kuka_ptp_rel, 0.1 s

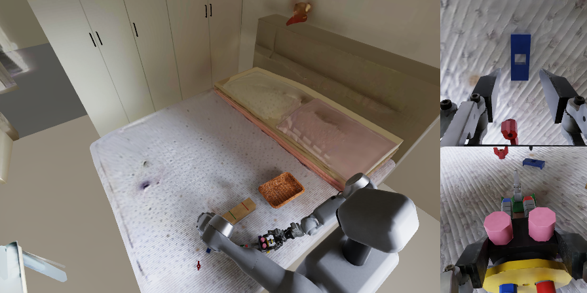R joints -15 36 -80 105 44 12 11, 319 7 91, 37 78 -50, 91 -42 1, 64. L joints -37 -73 131 -70 -92 23 24, 512 263 64, -1 0 -100, -87 -50 1, 40. Camera 41 520 1495, 56 -40 -73, -58 -81 0

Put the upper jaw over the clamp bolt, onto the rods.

R: PTP_REL {A1 -0.01, A2 0.36, A3 0.07, A4 -0.17, A5 0.09, A6 -0.07, A7 0.05}
R: GRIP(43.9)
